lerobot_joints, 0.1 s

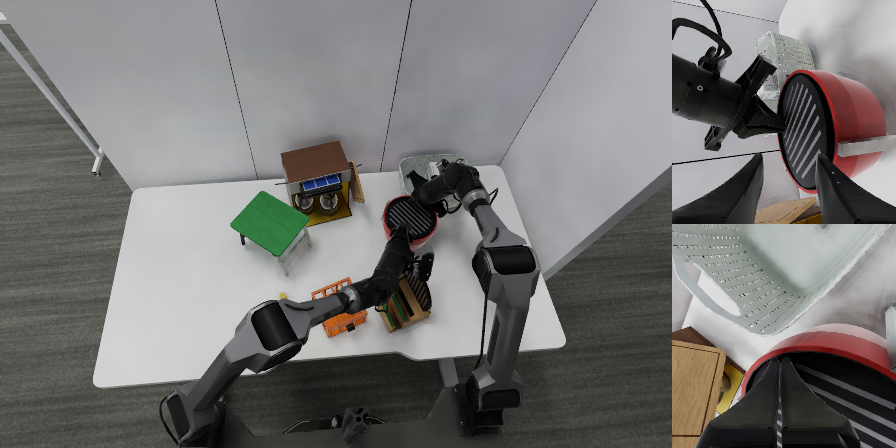R joints 2 124 -101 18 53 42, 511 -233 115, 34 28 -90, -68 -59 -44, 0. L joints -59 131 -99 88 31 -17, 381 -185 158, 80 -43 -41, -40 12 -91, 36. Camera -97 25 1035, 51 -4 -86, -6 -100 0
{"right_j1.pos": 2.2, "right_j2.pos": 124.0, "right_j3.pos": -101.3, "right_j4.pos": 18.4, "right_j5.pos": 52.8, "right_j6.pos": 41.9, "right_grip.pos": 0, "left_j1.pos": -59.5, "left_j2.pos": 131.2, "left_j3.pos": -99.3, "left_j4.pos": 87.8, "left_j5.pos": 31.4, "left_j6.pos": -17.0, "left_grip.pos": 37}

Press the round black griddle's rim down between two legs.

{"right_j1.pos": 2.3, "right_j2.pos": 124.8, "right_j3.pos": -101.9, "right_j4.pos": 17.7, "right_j5.pos": 54.0, "right_j6.pos": 42.5, "right_grip.pos": 0, "left_j1.pos": -59.5, "left_j2.pos": 131.2, "left_j3.pos": -99.3, "left_j4.pos": 87.8, "left_j5.pos": 31.4, "left_j6.pos": -17.0, "left_grip.pos": 36}
